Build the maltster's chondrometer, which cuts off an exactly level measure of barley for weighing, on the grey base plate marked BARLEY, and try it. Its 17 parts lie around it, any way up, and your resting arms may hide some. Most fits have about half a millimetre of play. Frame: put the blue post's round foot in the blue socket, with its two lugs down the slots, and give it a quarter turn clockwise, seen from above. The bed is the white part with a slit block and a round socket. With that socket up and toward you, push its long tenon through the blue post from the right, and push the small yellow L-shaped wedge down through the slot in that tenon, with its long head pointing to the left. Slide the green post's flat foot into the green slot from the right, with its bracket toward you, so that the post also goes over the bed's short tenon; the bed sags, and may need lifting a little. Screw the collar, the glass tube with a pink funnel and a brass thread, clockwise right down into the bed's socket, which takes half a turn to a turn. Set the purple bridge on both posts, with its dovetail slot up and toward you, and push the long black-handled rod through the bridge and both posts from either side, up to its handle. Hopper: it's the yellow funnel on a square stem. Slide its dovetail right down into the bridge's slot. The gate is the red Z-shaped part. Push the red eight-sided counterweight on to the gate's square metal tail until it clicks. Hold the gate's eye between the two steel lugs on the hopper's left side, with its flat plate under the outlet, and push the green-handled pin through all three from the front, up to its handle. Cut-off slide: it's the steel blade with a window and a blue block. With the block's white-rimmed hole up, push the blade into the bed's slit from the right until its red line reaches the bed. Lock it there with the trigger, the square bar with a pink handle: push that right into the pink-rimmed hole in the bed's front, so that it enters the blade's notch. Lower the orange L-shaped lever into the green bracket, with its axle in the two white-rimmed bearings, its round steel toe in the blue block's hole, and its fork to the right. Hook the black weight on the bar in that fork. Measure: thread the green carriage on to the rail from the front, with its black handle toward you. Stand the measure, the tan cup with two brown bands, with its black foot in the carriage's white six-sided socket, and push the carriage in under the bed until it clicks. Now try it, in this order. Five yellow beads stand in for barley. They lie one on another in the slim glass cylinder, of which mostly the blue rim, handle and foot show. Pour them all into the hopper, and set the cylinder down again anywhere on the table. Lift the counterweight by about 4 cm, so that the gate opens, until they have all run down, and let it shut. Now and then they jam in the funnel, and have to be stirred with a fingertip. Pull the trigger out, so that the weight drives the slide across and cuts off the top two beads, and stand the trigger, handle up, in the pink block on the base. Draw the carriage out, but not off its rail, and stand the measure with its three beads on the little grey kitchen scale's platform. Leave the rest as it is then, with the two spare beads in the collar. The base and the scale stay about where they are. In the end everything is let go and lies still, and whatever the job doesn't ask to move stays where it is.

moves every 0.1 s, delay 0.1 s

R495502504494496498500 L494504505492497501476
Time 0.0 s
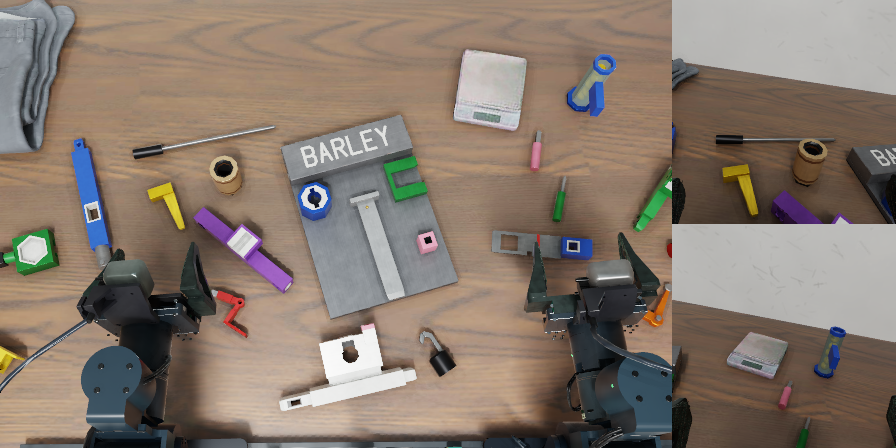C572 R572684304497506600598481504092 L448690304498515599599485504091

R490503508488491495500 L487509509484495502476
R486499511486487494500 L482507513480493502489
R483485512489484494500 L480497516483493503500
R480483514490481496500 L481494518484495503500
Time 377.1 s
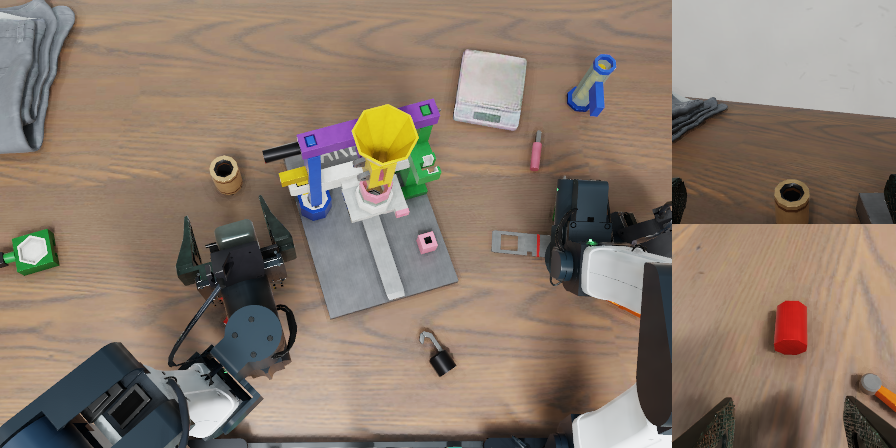C572 R613725313582554519523500403051 L468689316470501595595502530090

R512497502501503495500
R513498502500503495500
R510498501499502496500
R507498500499501496500
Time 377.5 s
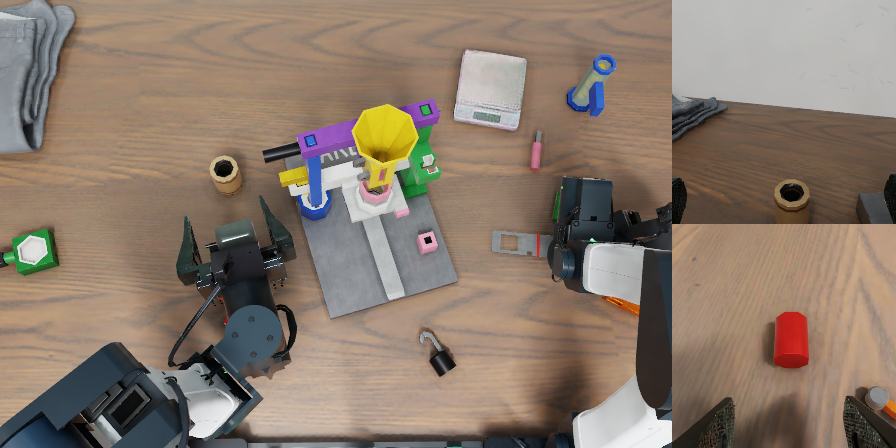C572 R615725314583553518521501402051 L468689316470501595595502530090

R505496501499501496500
R505496500499501496500
R505496499499501497500
R505496499499501497500
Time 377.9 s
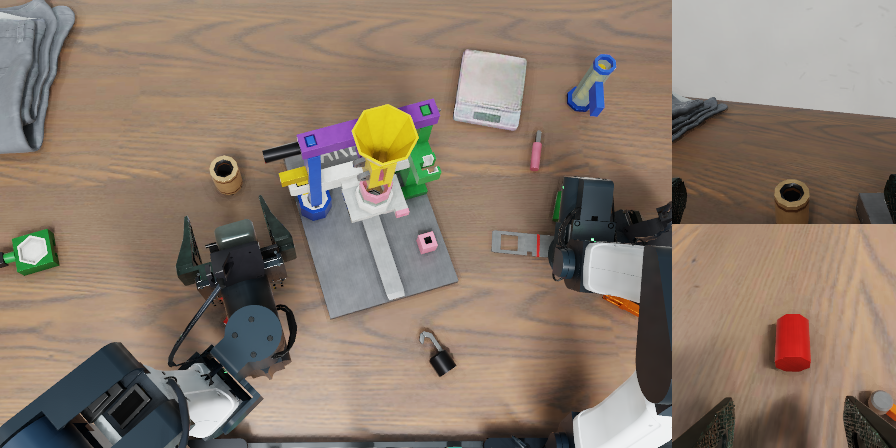C572 R616725314583552518521501402051 L468689316470501595595502530090

R504497499
R502498500
hold
hold
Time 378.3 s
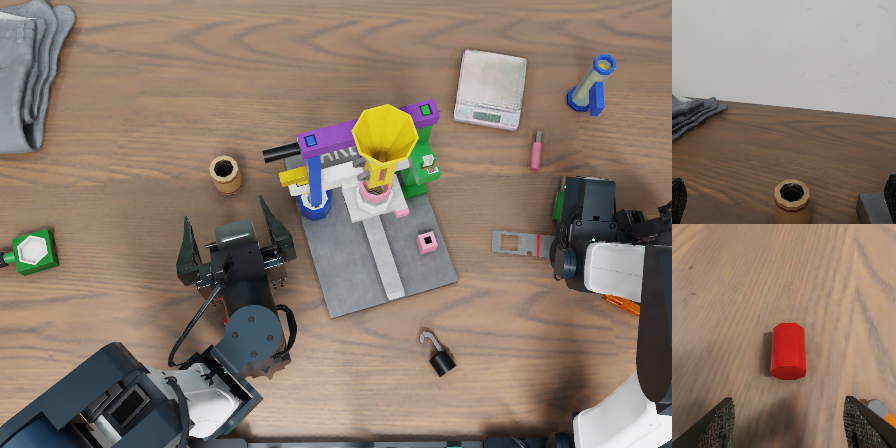C572 R617725314585550517520500402051 L468689316470501595595502530090

hold
hold
R507504503
R515509504
R519513502
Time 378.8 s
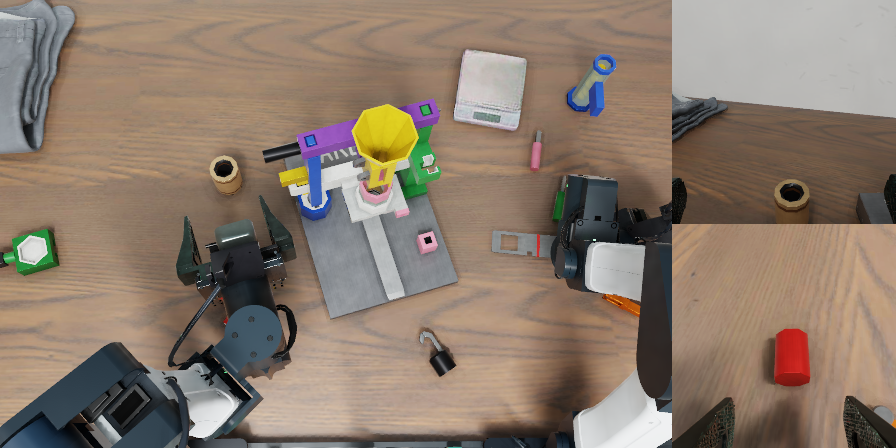C572 R619725315586548518519504402051 L468689316470501595595502530090

R516515501495499502500
R508513500495498502500
R506510503497497502500
R505508504499497502500
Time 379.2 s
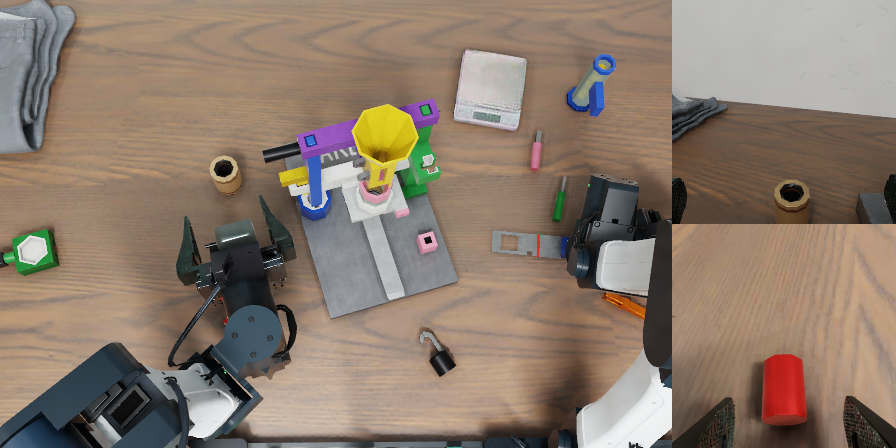C572 R624728315586548516517501402051 L468689316470501595595502530090

R506509503498498503500
R505510502498498503500
R505508504499497503500
R503507503499497502500
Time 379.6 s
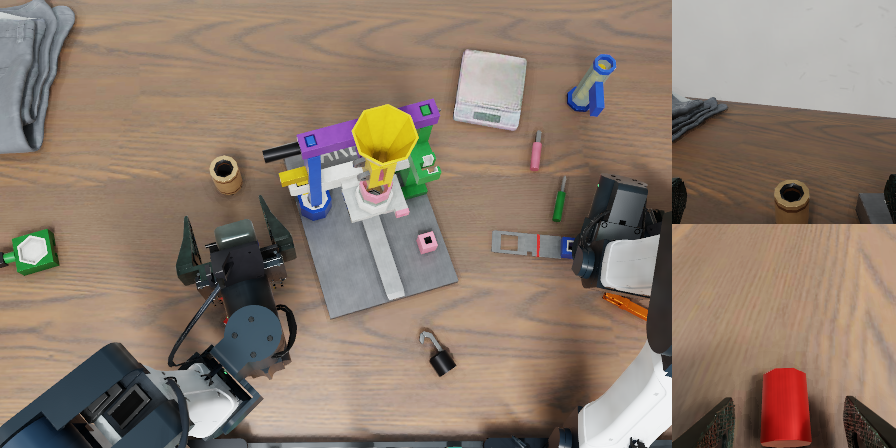C572 R627729316586548515517501401051 L468689316470501595595502530090

R502507503499497502500
R501508503499498502500
R500507502499498503500
R499505502499498503500
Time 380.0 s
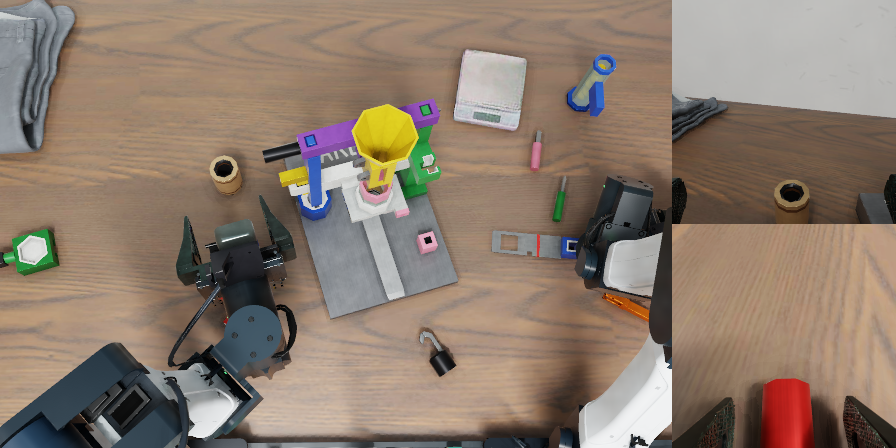C572 R629731316586548515518500402051 L468689316470501595595502530090

R498503502500498502500
R498503502
R498503502
R498503501
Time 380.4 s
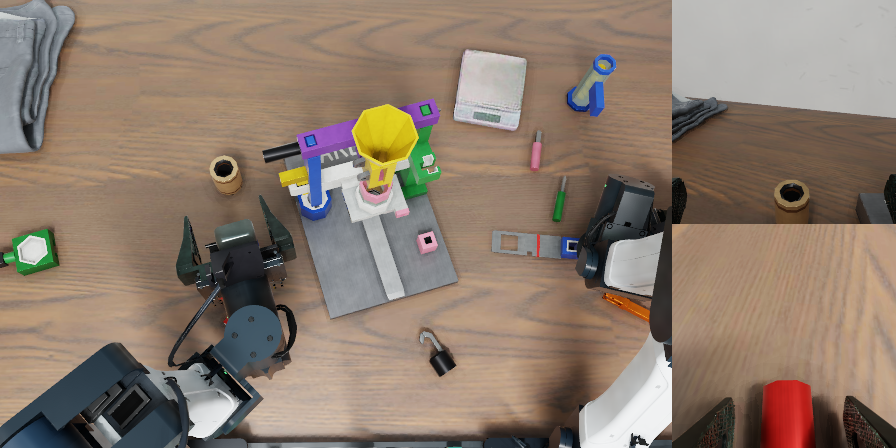C572 R629731316586548516518500402051 L468689316470501595595502530090

R498503501
R498502501
R499502500
hold
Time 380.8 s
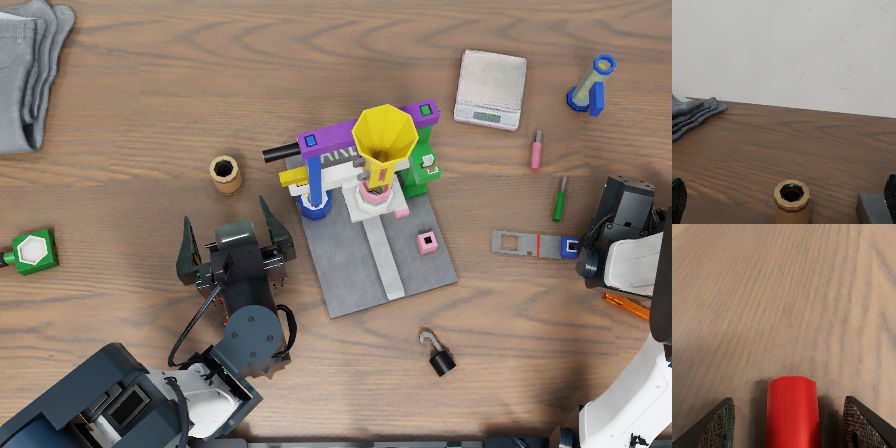C572 R628731317585549517519500402051 L468689316470501595595502530090

hold
hold
hold
R500500499500500500460
R500500499500500500460
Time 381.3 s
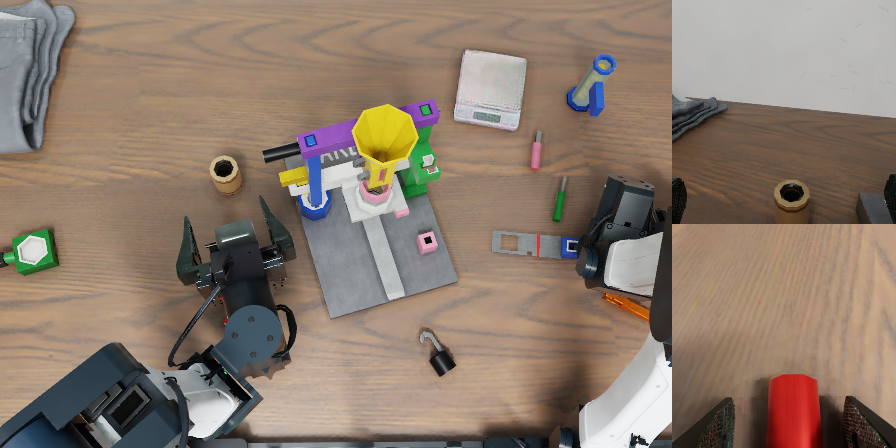C572 R628731317585550517519500402029 L468689316470501595595502530090

R500500499500500500471
R500500499500500500480
R500500499500500500480
R500500499500500500480
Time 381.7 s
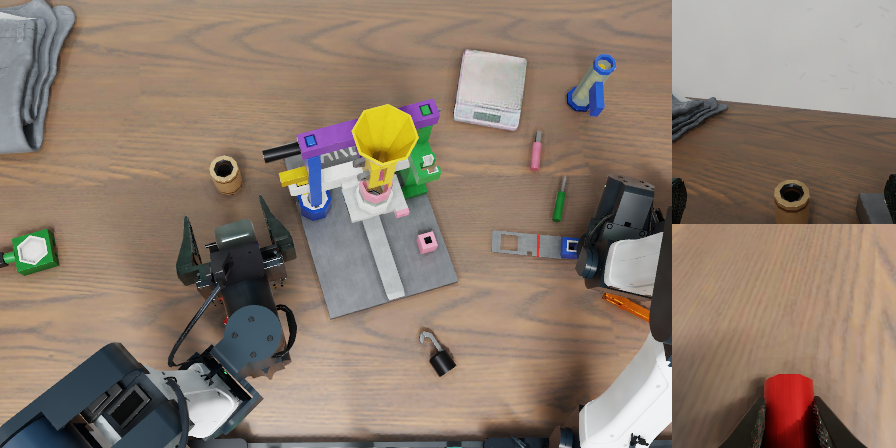C572 R628731317585550517520500402021 L468689316470501595595502530090

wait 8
R496487499499499502490
R492474500499498504490
R482468500499495508490
R475467504502493511490
R466473505503492515490
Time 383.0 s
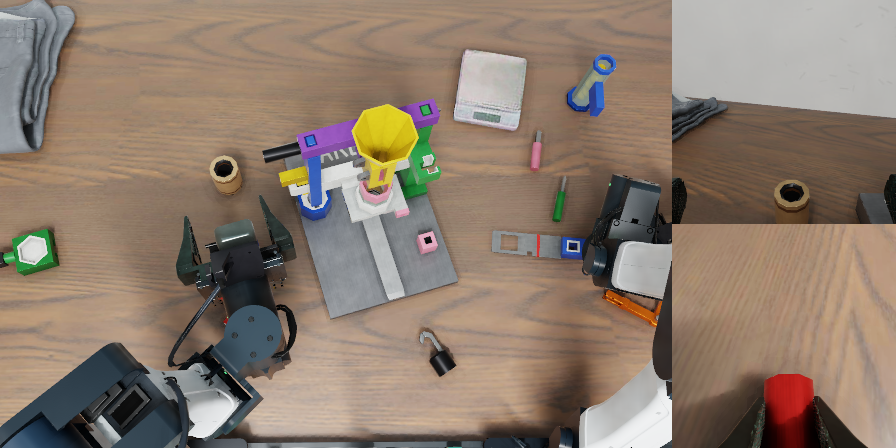C572 R624726311580558513523490403022 L468689316470501595595502530090

R459478505504492519490
R468482510507494515490
R467481513508495515490
R463481510505495517490
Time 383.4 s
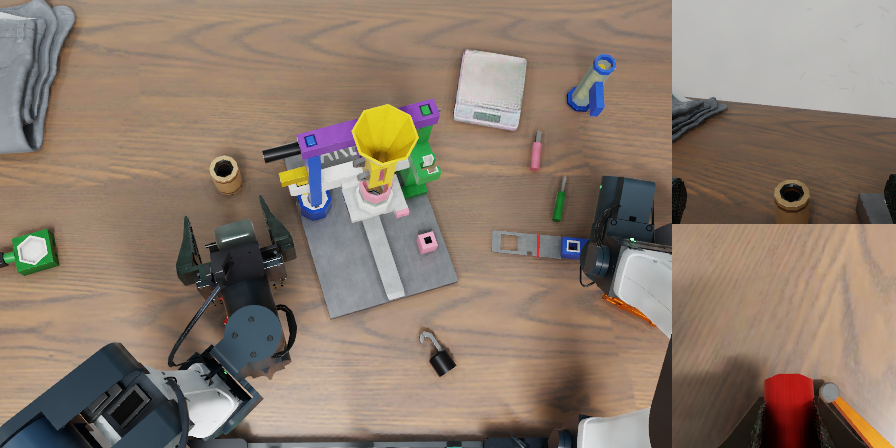C572 R614723308568571515532490406022 L468689316470501595595502530090

R464481509505495516490
R463479512507496516490
R459480508505496517490
R459480507504496516490
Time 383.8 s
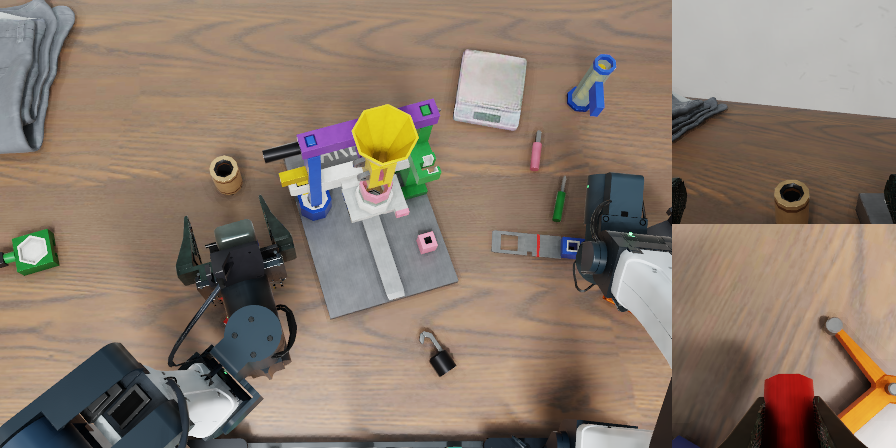C572 R602720304554583514540490409022 L468689316470501595595502530090

R457480507504496517490
R455480506503497517490
R455481505503497518490
R453481505503497518490
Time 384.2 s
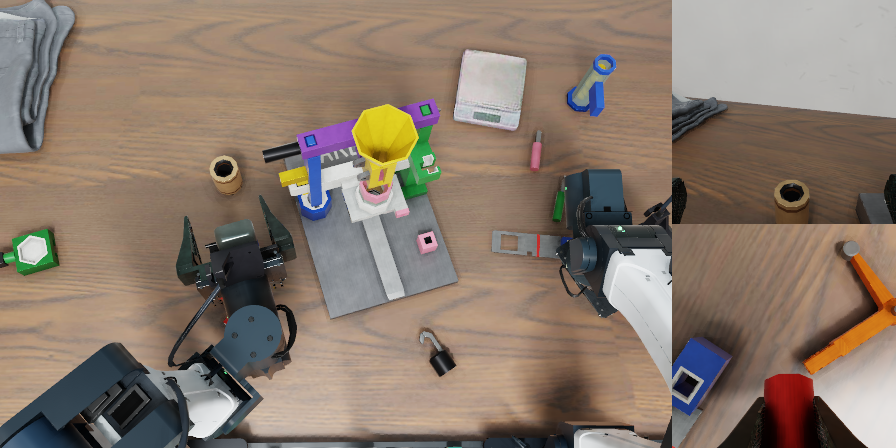C572 R590718302540591512546492412022 L468689316470501595595502530090

R451482502502497518490
R450483501501497518490
R449484500500498518490
R449485499499498518490
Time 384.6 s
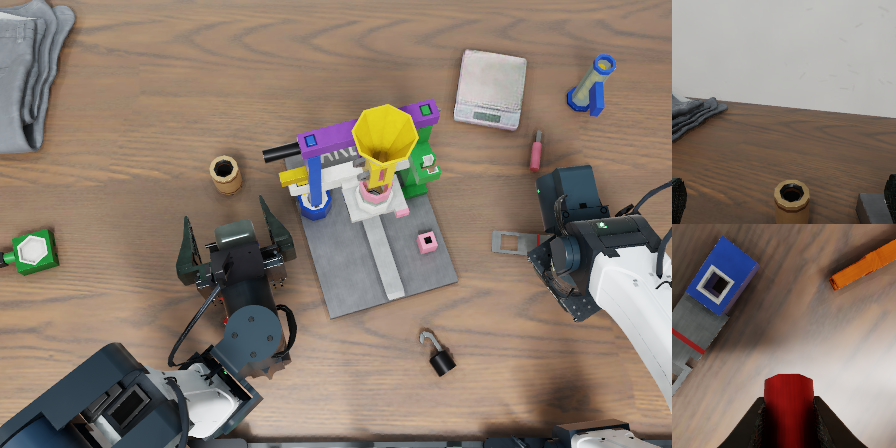C572 R576715298525597508553494415022 L468689316470501595595502530090

R448486498498498519490
R461487501499500514490
R460490499498500514490
R457492496496500515490
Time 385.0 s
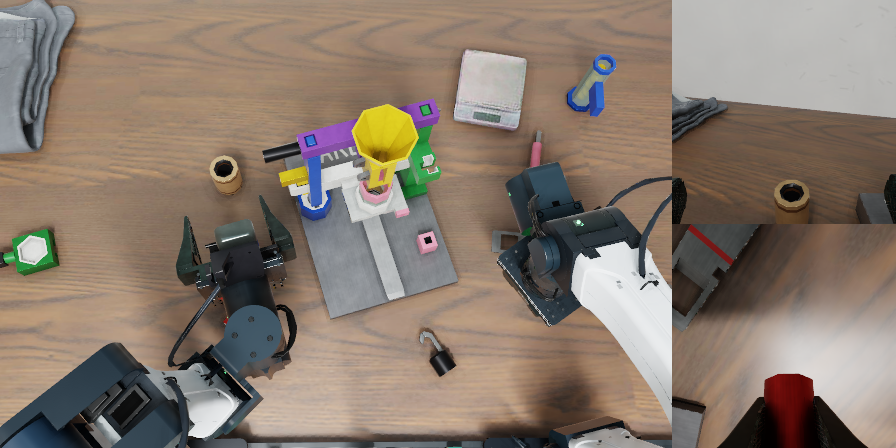C572 R564713297511599505556498417022 L468689316470501595595502530090

R450494493493499516490
R460493495495500513490
R459495495494501514490
R456496493493501514490
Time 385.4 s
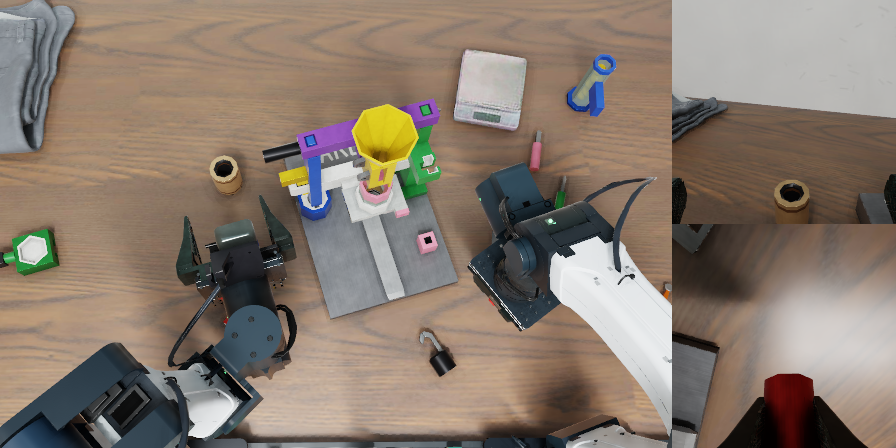C572 R553714294499600499559500419022 L468689316470501595595502530090

R449498490491500516490
R458496493494501514490
R458497493493502514490
R455499492493502515490
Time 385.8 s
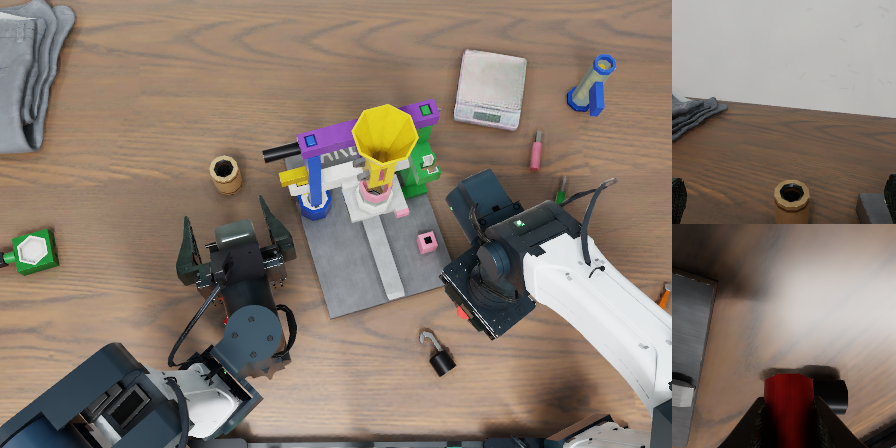C572 R542716289488599490560499420022 L468689316470501595595502530090

R449502488490501516490
R461499491492502513490
R463502487491502512490
R460504486490502513490
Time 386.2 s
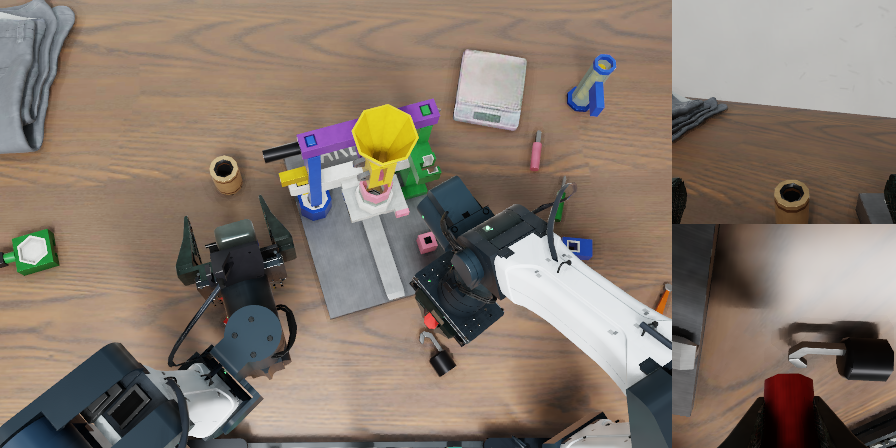C572 R531718287477596483560500420022 L468689316470501595595502530090

R462506483489502512490
R467509480488502511490
R472509480488502510490
R479508480489502507490
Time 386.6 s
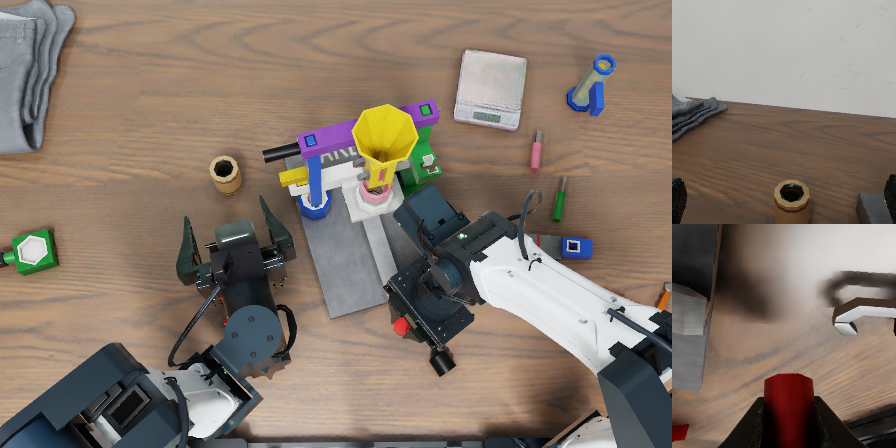C572 R521722284466591477561502420022 L468689316470501595595502530090

R484509483490502506490
R488510486492501504490
R491509488493501503490
R493508489494501502490
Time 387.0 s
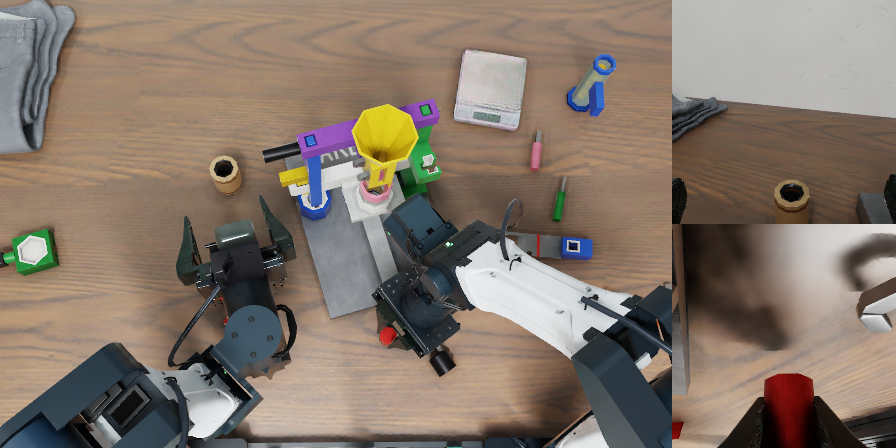C572 R518726282462589473560501420022 L468689316470501595595502530090

R494507491495501502490
R495508491496500501490
R496506491496500501490
R496504491496500501490
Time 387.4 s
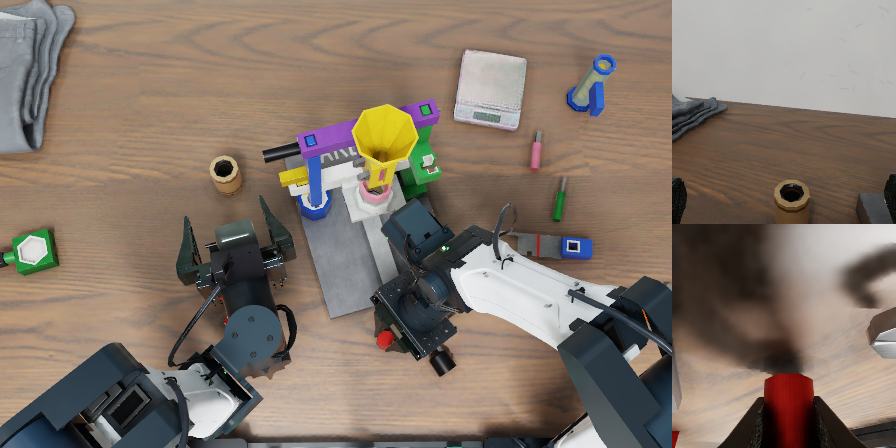C572 R517728281462588472560501420022 L468689316470501595595502530090

R496504492496500501490
R496504492496500501490
R496505492496500501490
R496503492496500501490
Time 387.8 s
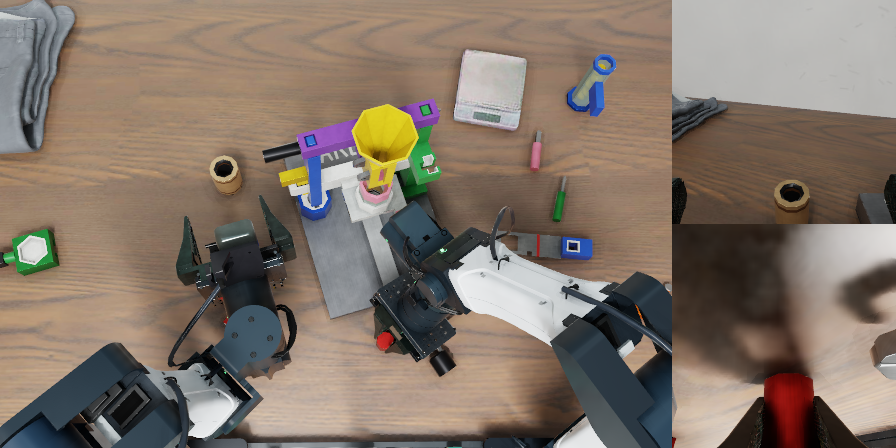C572 R517729281461588472560501420022 L468689316470501595595502530090

R497503492496501500490
R498503492496501500490
R498503492496500500490
R498503492496500500490
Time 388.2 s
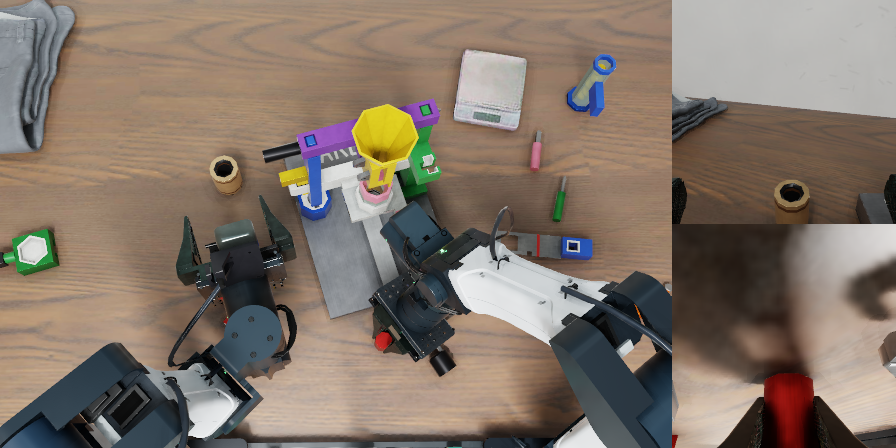C572 R517729281461588472559501419022 L468689316470501595595502530090

R499503492496500499490
R499503493497500499490
R500503494
R501502495
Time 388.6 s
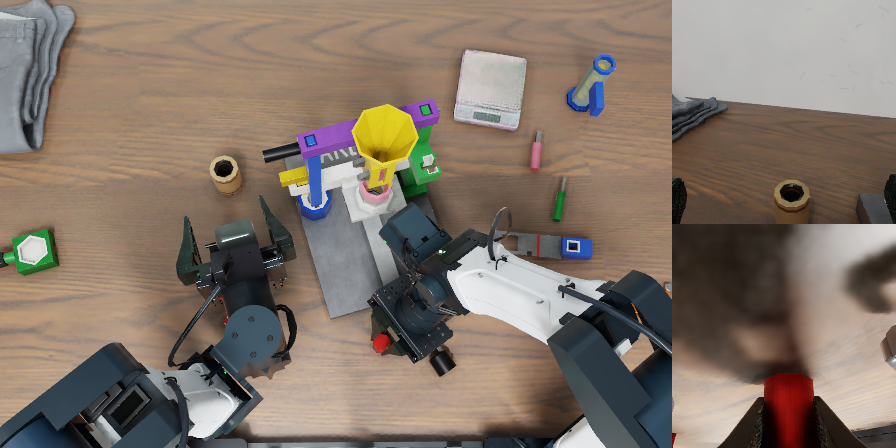C572 R516729280460587471559500419022 L468689316470501595595502530090

R502502497
R502502497
R502502498
R502502498
R502502498
R502502498
R502502498
R502502498
R502502498
R502502498
R502502498499500499514
R502502498499500499514
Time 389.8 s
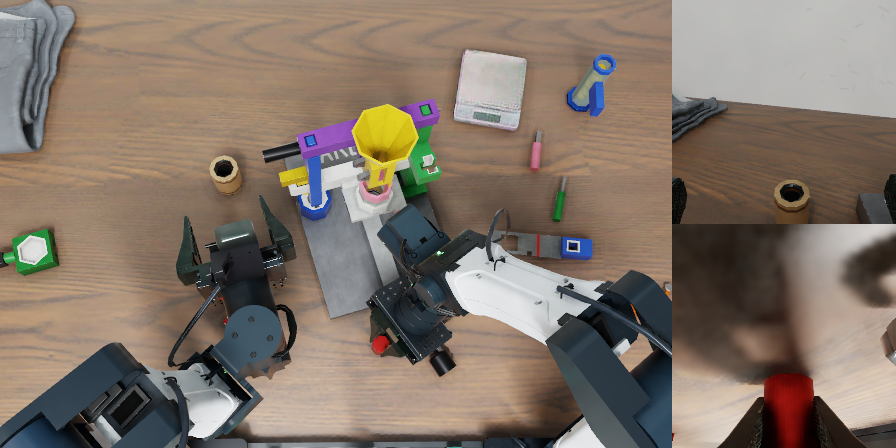C572 R516730280460587470559499419023 L468689316470501595595502530090

R502502498500500499511
R498496505
R499496505
R499496504
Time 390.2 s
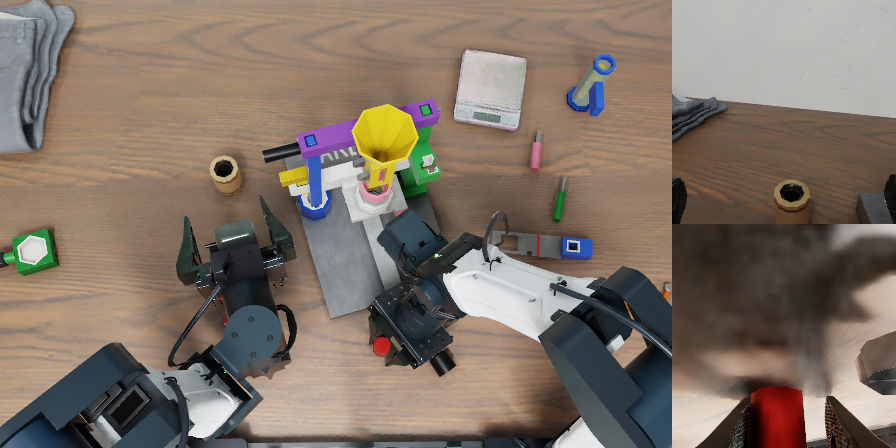C572 R516731278461586468559497420034 L468689316470501595595502530090

R502491506
R505485508
R510472513
R512459520503500503500
R504464524506499505500
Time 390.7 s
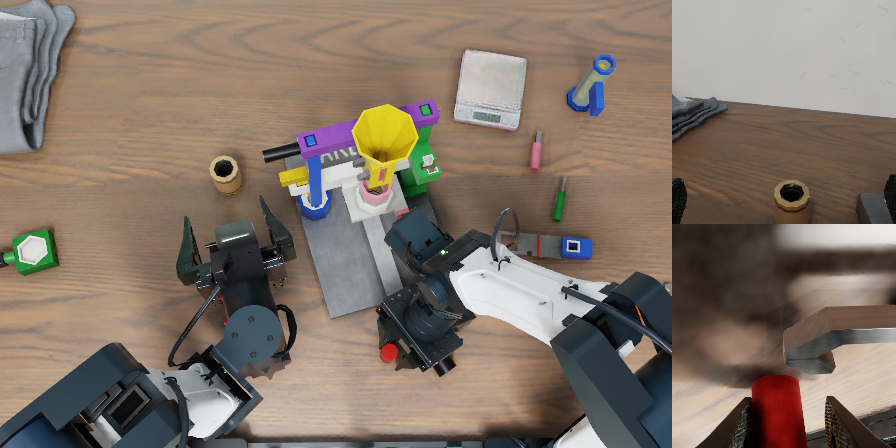C572 R522726277465587464557489419034 L468689316470501595595502530090

R495476523509498507500
R494487514506497505500
R496490511505498504500
R496490511505498504500
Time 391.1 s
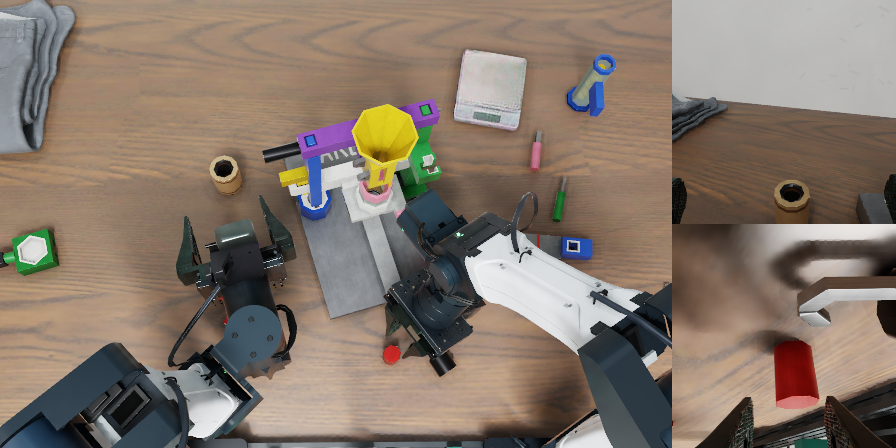C572 R522723280463587467558493419034 L468689316470501595595502530090

R496490511504499504500
R496491510504499503500
R497493507503500502500
R498496503
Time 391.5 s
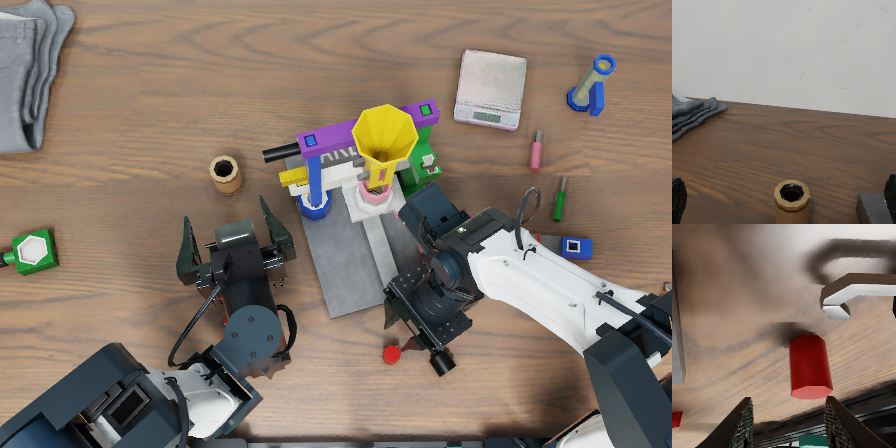C572 R521721282461587470559498420034 L468689316470501595595502530090

R499498501
hold
hold
hold
R513496505499505500500 L505502499497504503473
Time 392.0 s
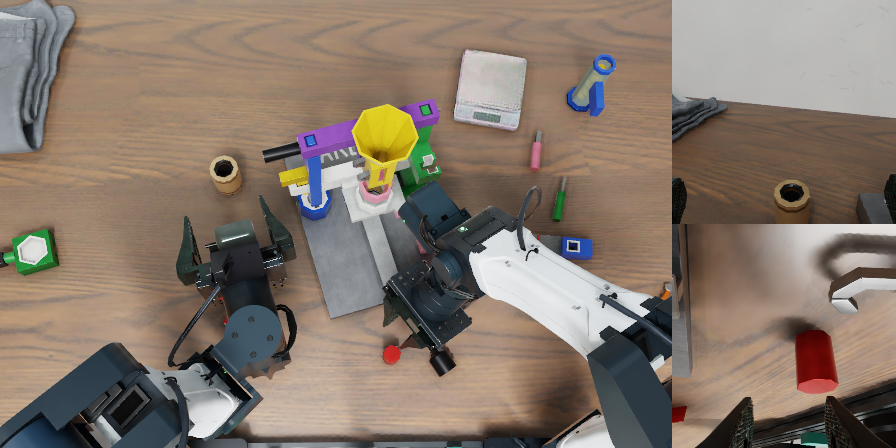C572 R521720283461587470559498419034 L468690316470502595595503530084

R526492511499510500500 L510504498494507506473
R534489515500513501500 L514503498493509507487
R536493515501513501500 L517503498492511506500
R537498514500512500500 L519503498491512506500
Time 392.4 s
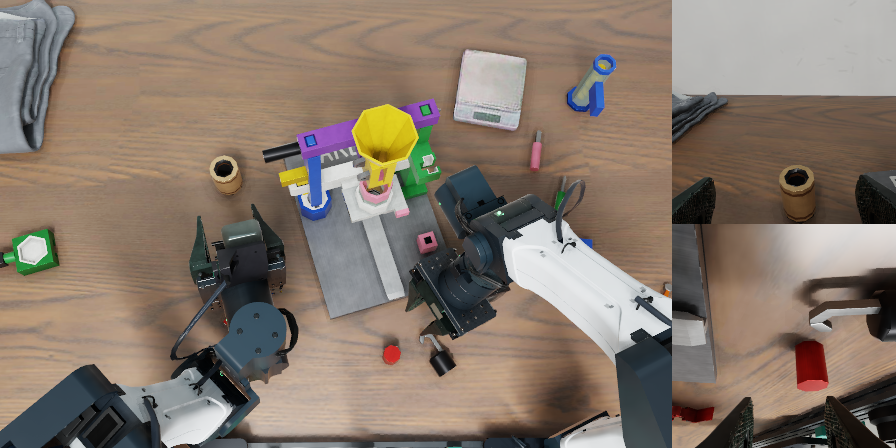C572 R531716289457587477546499411034 L469692315474509596596515524064

R536502511499512500500 L519500498493512504500
R537506511499512500540 L520499498493512503500
R537508512499512500540 L520501497492512504500
R537509511498512499535 L520501497492512504500
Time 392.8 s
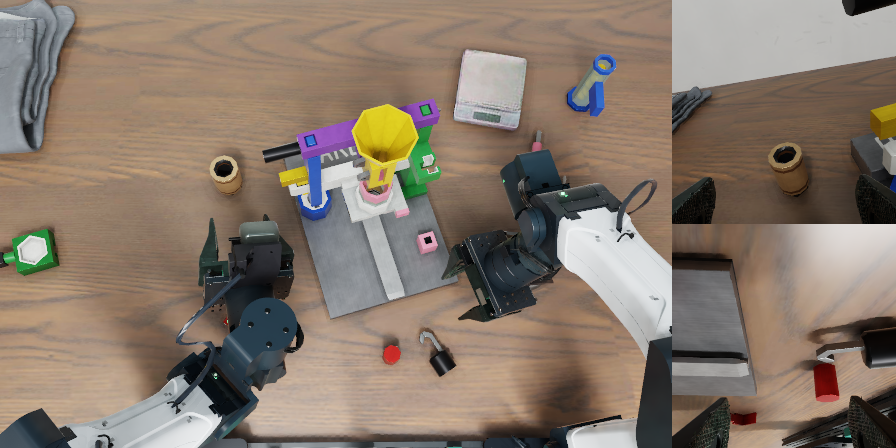C572 R544715296453587486529501404073 L472695314482519597596527512064

R537511510497512499518 L520500497491512504500
R537513511497512499509 L520501496490511504500
R536513511497512500500 L520499497491511503500
R537512512498512500500 L521499496490511503500
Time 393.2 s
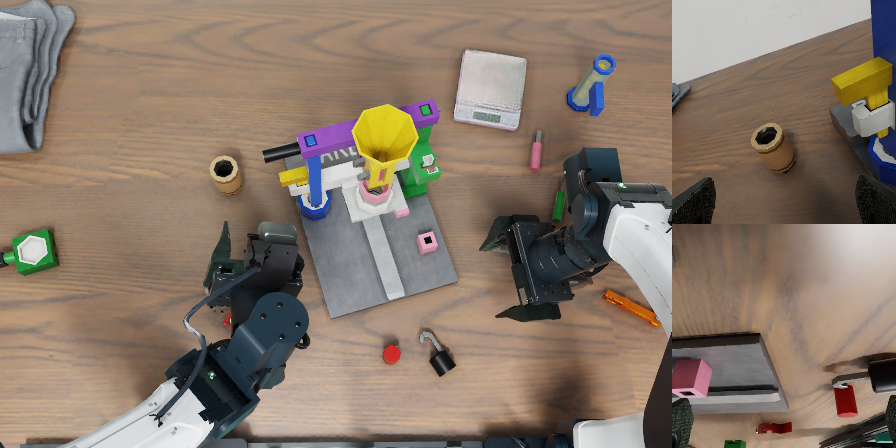C572 R558717302451587495510500401090 L477697312491532594593537497064

R538511513498512500500 L521501495488512504500
R528510509498508500500 L519499496491510502500
R525509507498507500500 L520499495490510502500
R525508506498507500500 L521502493486511504500
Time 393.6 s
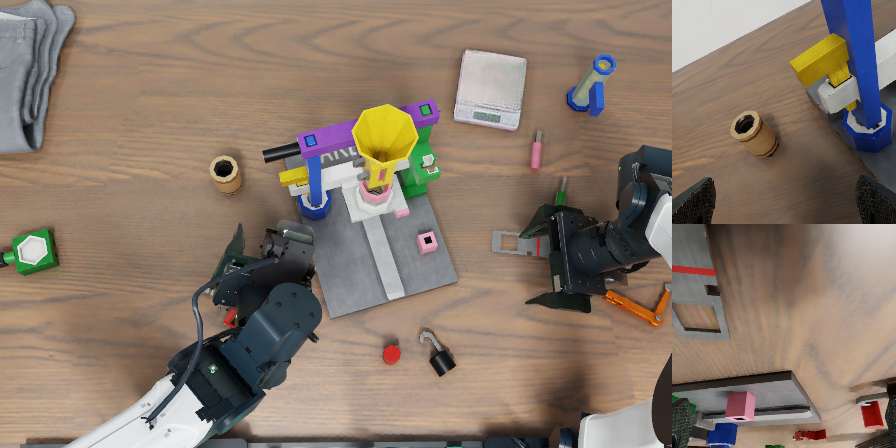C572 R568718306450587501499501400090 L480698310495543590589542484064

R525508506498507500500 L523502492483512505500
R522508504497506500500 L526502492482512504500
R517508502497504501500 L527505491481511505500
R515508501497503501500 L527507490480511505500
